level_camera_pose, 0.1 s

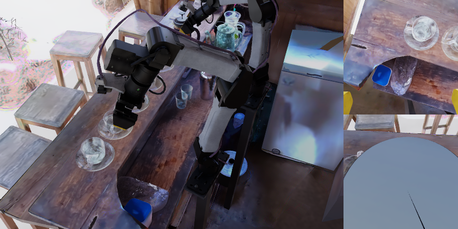R 57 763 1367, -72 68 15, 24 5 97, 86. L -139 602 617, -47 88 4, 6 -1 100, 94. Camera 1080, 0 71 71, 100 0 0
R514691592428568515524505597086 L465650404453588504506499600094

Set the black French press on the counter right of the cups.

R508680608428559538546499589060
